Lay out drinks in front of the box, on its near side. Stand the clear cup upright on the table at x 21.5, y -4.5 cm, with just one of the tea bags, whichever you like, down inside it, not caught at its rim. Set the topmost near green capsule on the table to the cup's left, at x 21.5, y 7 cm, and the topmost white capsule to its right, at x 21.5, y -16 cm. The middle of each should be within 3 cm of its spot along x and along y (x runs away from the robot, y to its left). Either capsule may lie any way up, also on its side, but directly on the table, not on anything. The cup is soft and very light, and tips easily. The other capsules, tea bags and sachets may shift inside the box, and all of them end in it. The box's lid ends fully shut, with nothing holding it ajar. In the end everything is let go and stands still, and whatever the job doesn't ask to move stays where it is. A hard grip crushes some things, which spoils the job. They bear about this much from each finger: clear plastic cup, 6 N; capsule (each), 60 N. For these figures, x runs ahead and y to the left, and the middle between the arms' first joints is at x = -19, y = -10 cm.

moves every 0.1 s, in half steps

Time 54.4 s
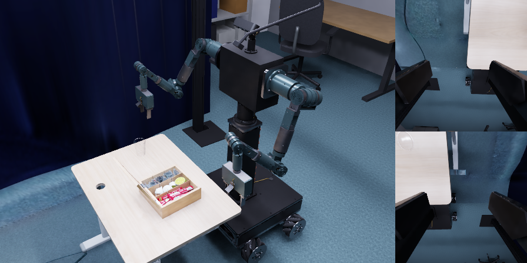C534 R422787715497600499445500584080e470772756 L543791538503600500444502583080e596774569

R496502488e498498492
R488512461498502496500e497494472
R481522423496504492500e496486445
R480526389497504493500e493476424
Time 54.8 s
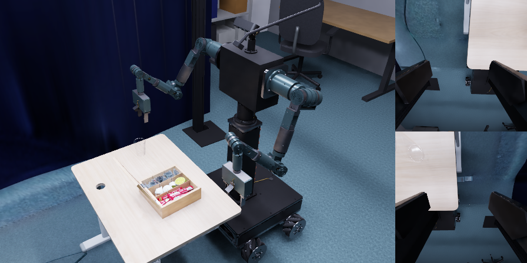C534 R418789702500600496448503585080e469769748 L543791538503600500444502583080e596774569

R484524368499502494500e493466412
R494522360e495458406
R502518362503496499500e499454411
R509514381506494502500e500454423
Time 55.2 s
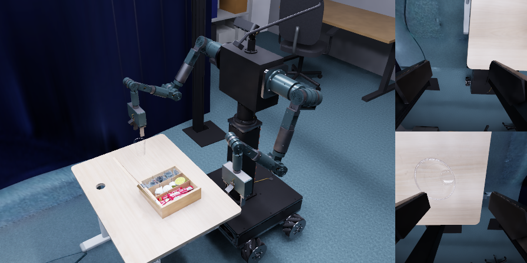C534 R416793673501600497447503585080e469761729 L543791538503600500444502583080e596774569

R512508410506494502500e501462441
R510504449e501476465
R504502483e502492489
R501504498
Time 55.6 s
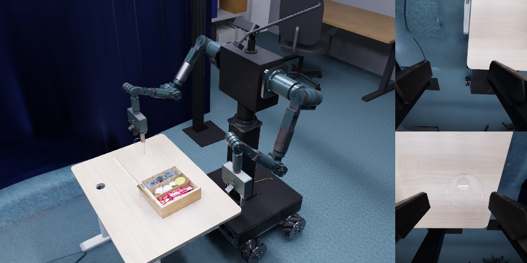C534 R418793662501600499445501583080e469756722 L543791538503600500444502583080e596774569

R501504503
R499504504
R499504504
R501504503
R499514504
R497522508
R499520509
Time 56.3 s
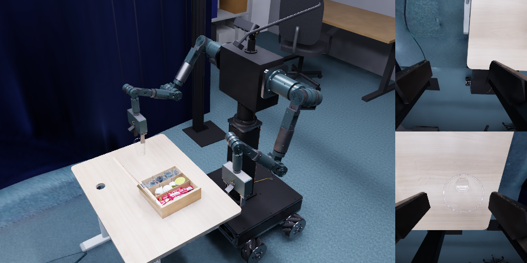C534 R418796663500600499445501584080e470757722 L543791538503600500444502583080e596774569

R499522509
R497526508
R498516506
R501516503
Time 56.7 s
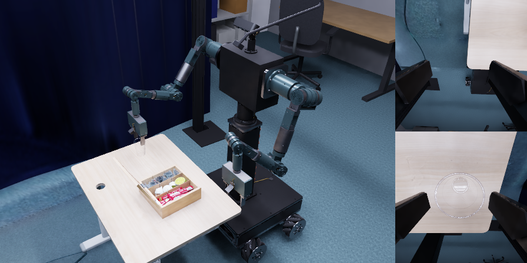C534 R417800664500600499445501584080e470759724 L543791538503600500444502583080e596774569

R502522501
R502524501
R501522503
R501514503
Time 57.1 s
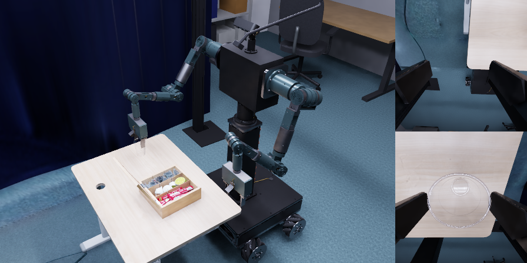C534 R417804664500600499446501584080e471760725 L543791538503600500444502583080e596774569

R500512500
R500516500
R501514503
R502508501502500501495
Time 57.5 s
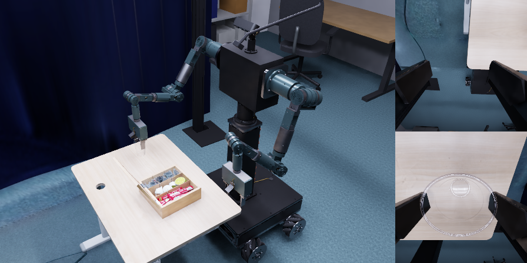C534 R417807664500600499445501584079e472761725 L543791538503600500444502583080e596774569

R500502500502500501495
R500500500500498500495
R502502501500498500495
R501502503500500500495
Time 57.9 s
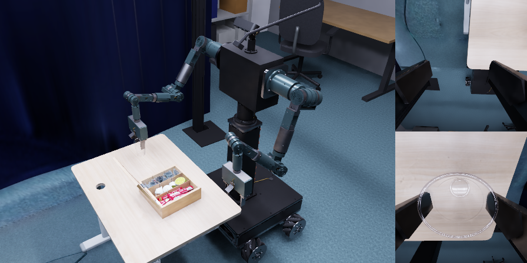C534 R417807664500600500445501584072e472761725 L543791538503600500444502583080e596774569

R499500502500500500495
R500500500500500500495
R500500500500500500495
R500500500500500500495
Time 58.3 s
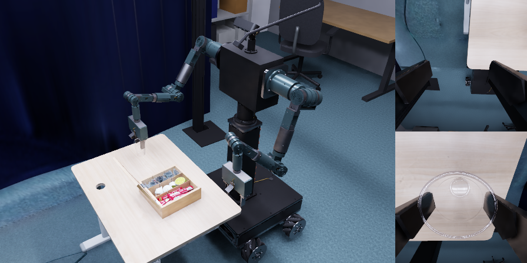C534 R417808664500600500445501584065e472761725 L543791538503600500444502583080e596774569

R500500500500500500495
R500500500500500500495
hold
hold
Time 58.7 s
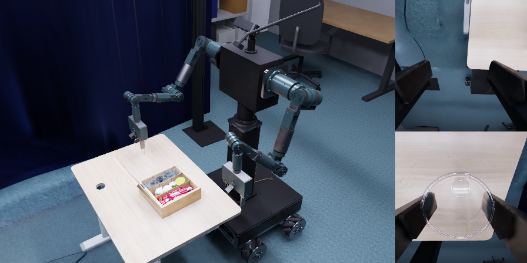C534 R417807664500600500445501584061e472761725 L543791538503600500444502583080e596774569

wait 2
R500488500
R500476500
R500478500
R500478500
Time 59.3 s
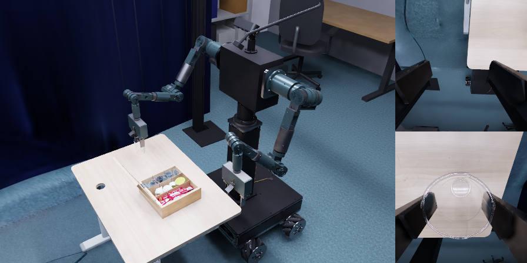C534 R418804665500600500445500584061e471760725 L543791538503600500444502583080e596774569

R500474500
R498480499
R498492499
hold
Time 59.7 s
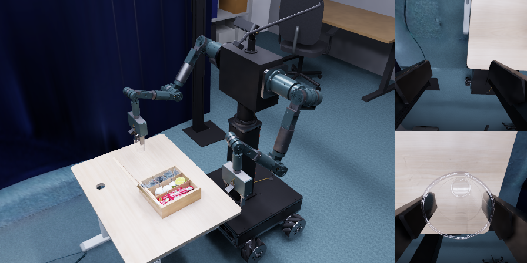C534 R417801665500600500445500584061e471759724 L543791538503600500444502583080e596774569

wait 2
R511502490e504500498
R542504461e514500485
R582510427499498497500e526496472
R617512402e535494461
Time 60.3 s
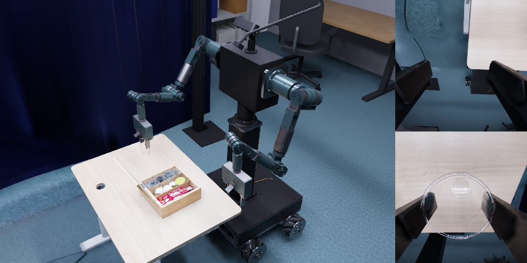C534 R430802654501600500445501584061e474759720 L543791538503600500444502583080e596774569

R645508392501498496500e544490455
R667504392e550488449
R674500399e553486451
R671498414e553484456
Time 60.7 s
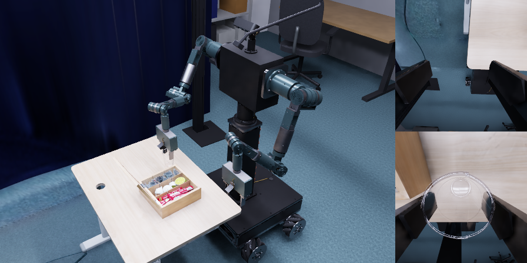C534 R465803632503600500445501584061e485756711 L543791538503600500444502583080e596774569

R658494431501498503500e548482460
R634492449499500504500e541484467
R601492466e533488476
R560496482e519492486
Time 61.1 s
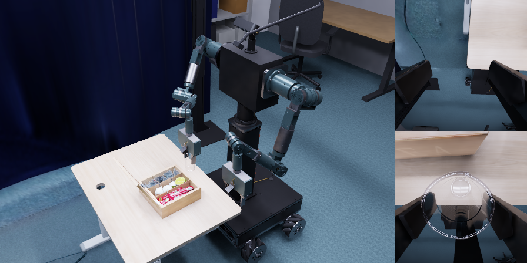C534 R490802622501600500445501584061e493753704 L543791538503600500444502583080e596774569

R522498493e506496494
hold
hold
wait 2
R504508493
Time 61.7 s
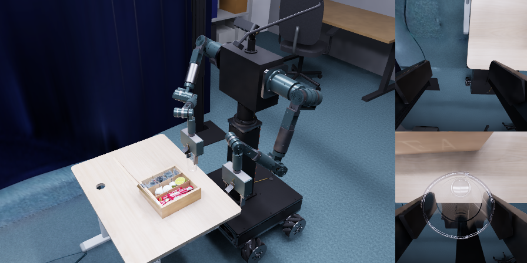C534 R493802621501600500445501583061e493752703 L543791538503600500444502583080e596774569

R510516485
R512516486
R508514491e481486497
R503514495e477488499
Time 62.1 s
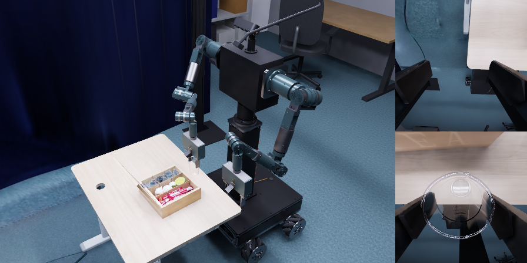C534 R496805618502600499445502583061e493751702 L543791538503600500444502583080e596774569

R496516499
R497516501
R500508500
Re490494501
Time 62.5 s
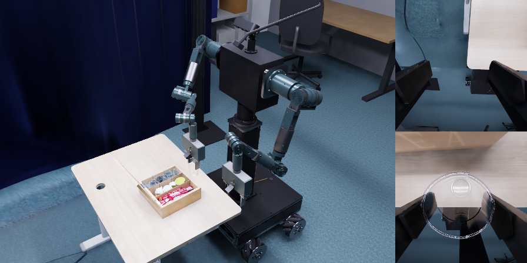C534 R495807618501600499445501583061e492750702 L543791538503600500444502583080e596774569

R500500500501500503519e490494501
R497500501501500503519
hold
hold
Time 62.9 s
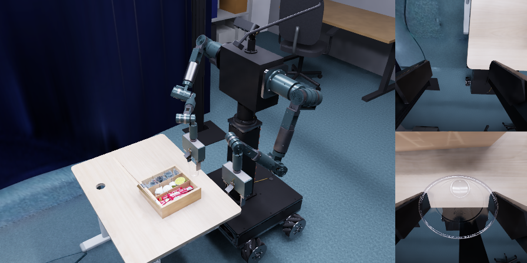C534 R495807618500600500445501584080e490750702 L543791538503600500444502583080e596774569

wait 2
R500488500
R500476500
R500480500
R500478500
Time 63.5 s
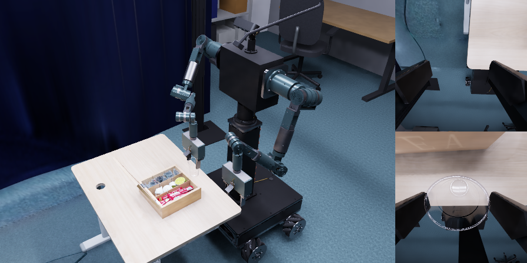C534 R495804618500600500445500583080e490748702 L543791538503600500444502583080e596774569

R500474500e473480497
R499478497e471478497
R494478498
R497474501
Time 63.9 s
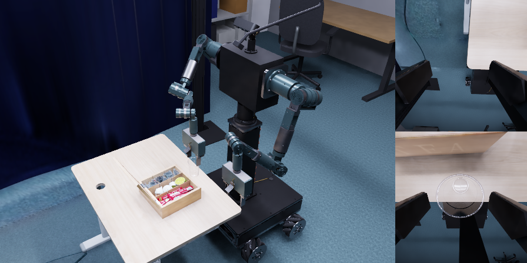C534 R495799618500600499445501583080e486745701 L543791538503600500444502583080e596774569

R498480499
R498492499
Re487492501
Re487492501
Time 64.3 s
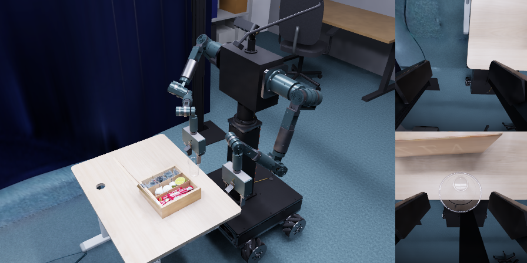C534 R496796618501600500445501583080e485744701 L543791538503600500444502583080e596774569

hold
hold
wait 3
R491502506e494504506
R470502524501502496500e476514522
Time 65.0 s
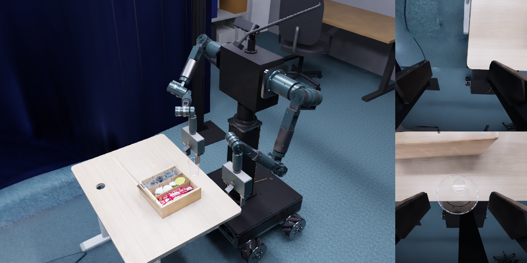C534 R493796619501600500445501584080e482745703 L543791538503600500444502583080e596774569

R438502548498504492500e455528547
R410502572498506492500e437538571
R390500598497506493500e428538591
R382492618498504496500e425538611
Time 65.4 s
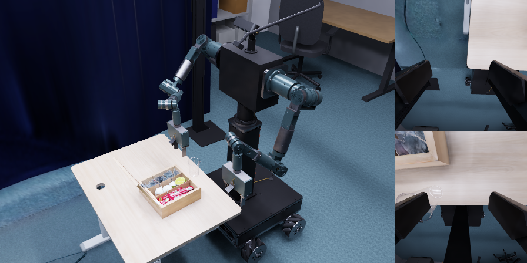C534 R477796633506600497448506585080e471751715 L543791538503600500444502583080e596774569

R378488638e426530624
R386482648498502503500e432522632
R401476650498500506500e441512634
R419476645503498509500e453500622
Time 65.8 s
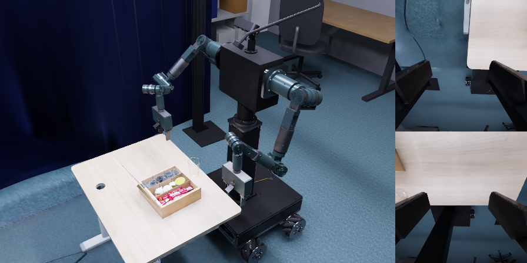C534 R452791668505600497447505585080e456756745 L543791538503600500444502583080e596774569

R439476625505496511500e465494604
R458480597504496508500e476492580
R477488557e488494547
R491496521e497498519
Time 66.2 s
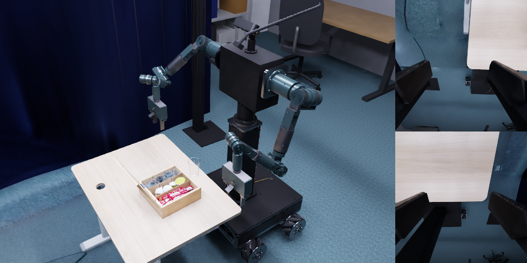C534 R444788685500600500446500584080e451755760 L543791538503600500444502583080e596774569

R498500503
hold
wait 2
L489504505502504501500e496500502
L457512517503518507500e486500510
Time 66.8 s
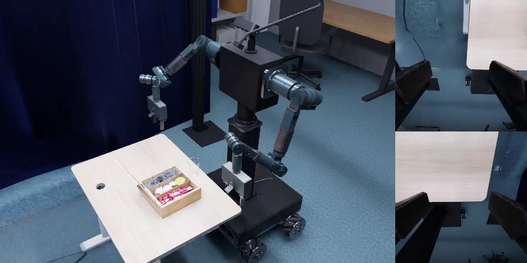C534 R444788685500600500446500584080e451755760 L541792538502600500447501585080e595774570

L418522537506536513500e475500520
L384530560508550520500e465498527
L364530580508558524500e456496534
L353526597507564526500e451492538
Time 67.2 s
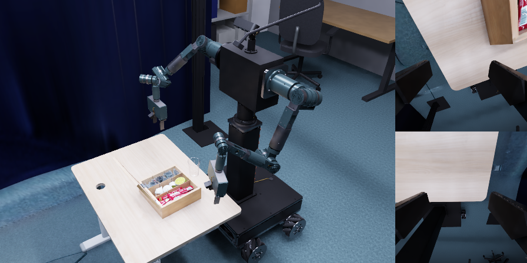C534 R444788685500600500446500584080e451755760 L514798552487599508486490599080e587773576

L350520612506566528500e449488541
L357512619505562529500e452488540
L374504618505556529500e458488539
L398498605502546525500e465488535
